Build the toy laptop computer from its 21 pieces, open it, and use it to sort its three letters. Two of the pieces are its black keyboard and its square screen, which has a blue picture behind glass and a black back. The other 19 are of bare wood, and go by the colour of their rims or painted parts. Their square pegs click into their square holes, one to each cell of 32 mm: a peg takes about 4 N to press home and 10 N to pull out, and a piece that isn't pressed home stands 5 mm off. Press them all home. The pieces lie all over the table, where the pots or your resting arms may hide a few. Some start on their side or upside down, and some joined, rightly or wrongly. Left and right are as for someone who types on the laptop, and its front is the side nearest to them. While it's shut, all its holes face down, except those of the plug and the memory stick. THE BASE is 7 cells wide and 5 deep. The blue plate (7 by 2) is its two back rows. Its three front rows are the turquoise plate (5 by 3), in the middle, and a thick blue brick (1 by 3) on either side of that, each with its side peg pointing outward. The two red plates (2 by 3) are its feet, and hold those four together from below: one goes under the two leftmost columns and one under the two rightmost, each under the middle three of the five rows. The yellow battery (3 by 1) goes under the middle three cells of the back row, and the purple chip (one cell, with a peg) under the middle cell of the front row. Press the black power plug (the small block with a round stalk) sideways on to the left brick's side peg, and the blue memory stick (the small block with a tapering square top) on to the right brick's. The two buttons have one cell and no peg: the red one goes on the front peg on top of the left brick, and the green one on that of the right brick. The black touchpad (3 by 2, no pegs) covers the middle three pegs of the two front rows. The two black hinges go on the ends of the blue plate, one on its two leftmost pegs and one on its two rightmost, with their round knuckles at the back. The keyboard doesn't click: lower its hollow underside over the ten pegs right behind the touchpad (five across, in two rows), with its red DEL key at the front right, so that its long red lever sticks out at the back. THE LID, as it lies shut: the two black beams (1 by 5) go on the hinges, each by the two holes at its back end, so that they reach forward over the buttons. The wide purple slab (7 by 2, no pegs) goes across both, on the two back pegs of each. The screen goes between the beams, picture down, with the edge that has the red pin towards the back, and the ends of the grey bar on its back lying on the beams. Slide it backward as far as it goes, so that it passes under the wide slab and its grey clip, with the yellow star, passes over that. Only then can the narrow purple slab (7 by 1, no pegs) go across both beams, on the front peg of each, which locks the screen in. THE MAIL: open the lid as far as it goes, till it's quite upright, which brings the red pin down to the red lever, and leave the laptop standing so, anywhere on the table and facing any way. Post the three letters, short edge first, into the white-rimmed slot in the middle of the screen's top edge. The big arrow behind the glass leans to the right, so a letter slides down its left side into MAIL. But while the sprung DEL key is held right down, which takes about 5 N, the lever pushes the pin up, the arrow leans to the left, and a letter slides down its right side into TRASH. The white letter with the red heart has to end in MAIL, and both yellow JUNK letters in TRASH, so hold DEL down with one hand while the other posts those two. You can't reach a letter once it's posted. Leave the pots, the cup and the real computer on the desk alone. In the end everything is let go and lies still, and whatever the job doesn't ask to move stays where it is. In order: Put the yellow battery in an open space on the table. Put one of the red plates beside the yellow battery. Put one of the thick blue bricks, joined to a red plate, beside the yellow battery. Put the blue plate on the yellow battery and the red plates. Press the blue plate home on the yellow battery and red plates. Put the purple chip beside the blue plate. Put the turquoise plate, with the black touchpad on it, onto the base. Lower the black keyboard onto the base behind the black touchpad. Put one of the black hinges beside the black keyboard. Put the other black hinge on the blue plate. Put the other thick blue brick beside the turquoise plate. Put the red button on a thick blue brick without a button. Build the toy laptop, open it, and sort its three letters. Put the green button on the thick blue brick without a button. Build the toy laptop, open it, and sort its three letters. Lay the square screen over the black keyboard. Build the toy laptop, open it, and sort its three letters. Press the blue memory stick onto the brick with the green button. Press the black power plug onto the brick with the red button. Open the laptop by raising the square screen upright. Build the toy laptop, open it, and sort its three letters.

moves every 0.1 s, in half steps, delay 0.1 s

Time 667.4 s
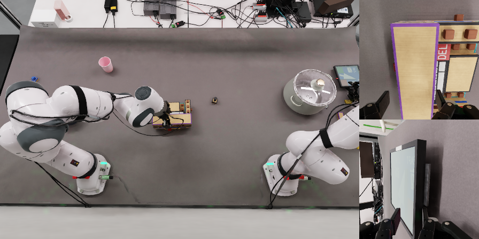C570 R761799415493550586506587450039e689678332 L483782351527596502496498600076e392643303

R510512512500504504500 L490488500
R510512512500504504500 L494494500
R510512512500504504500
R508510510
R506508506 L502504500
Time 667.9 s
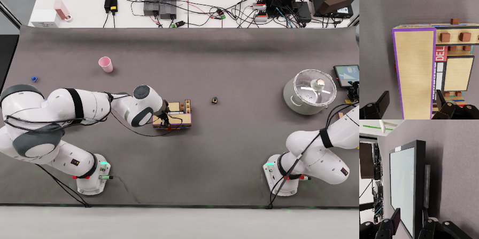C570 R761800417493550586504587450039e689679333 L482780351527596503497497600076e391642300

R504504500 L502504500
R504502496 L504504500
R504500496 L504504500
R504498496 L504504500
R504498496 L504504500
R504498496 L504504500
R504498496 L504504500
R504500494 L504504500
R502500496 L504504500
R502500496 L504504500
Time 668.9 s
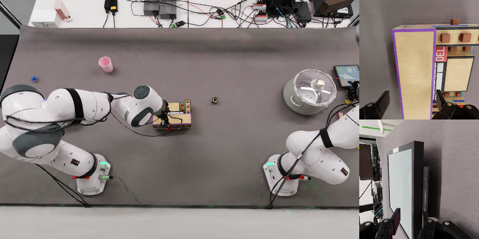C570 R762800417493550586504587450039e690680333 L482780351527596503497497600076e391642300

L504504500
L504504500
L504504500
R500494500 L504504500
R500488504 L504504500
R500480506502500498500 L504504500
R500472508 L504502500
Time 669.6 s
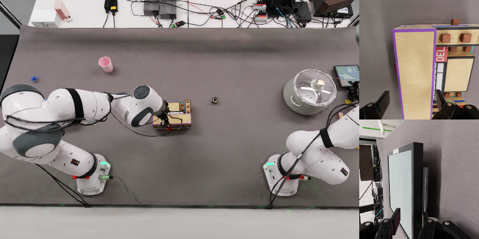C570 R762800417493550587503587450039e690680333 L482780351527596503497498600076e391642300

R500466508 L504502502
R498460510 L504500502
R496454510 L504498504
R494454510 L504498504
R490454510 L504498504
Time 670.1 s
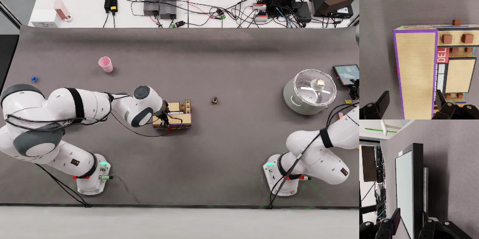C570 R763796419494549587504587452039e689679333 L481781350526596503497498600076e391642300

R488456508 L504498504
R486458508 L504498504
R484460506 L504498504
R482462508 L504498504
R480464508 L504498504
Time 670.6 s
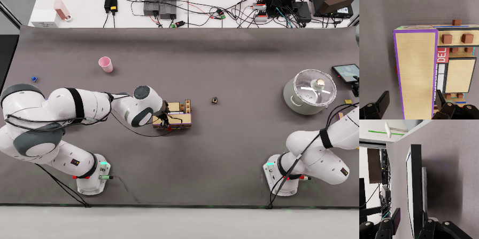C570 R764791421496548588503588453039e688677332 L481781350526596503497498600076e391642300

R478470506496496500500 L504498504
R476474502494496502500 L504498504
R476480500494496502500 L504498502
R476484496494494502500
R478486496494494500500
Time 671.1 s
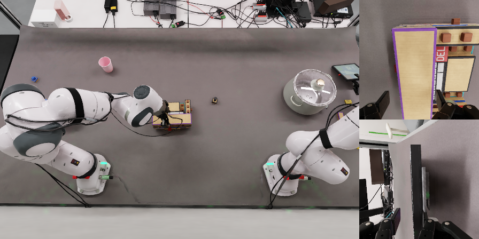C570 R764788423496548588502588452039e687675332 L482780351527596503497498600076e391642301

R478486494494494500500
R480486494496494500500
R480486494496494500500
R480486494496494500500
R480486494496494500500
R480486494496494500500
R482486494
R484488494
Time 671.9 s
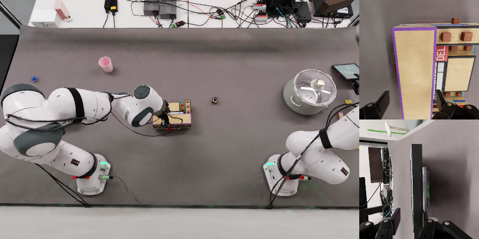C570 R763788423494549587503587451039e686675332 L482780351527596503497498600076e391642301

R488494494
R492498494
R498502494
R502504496
R504506496
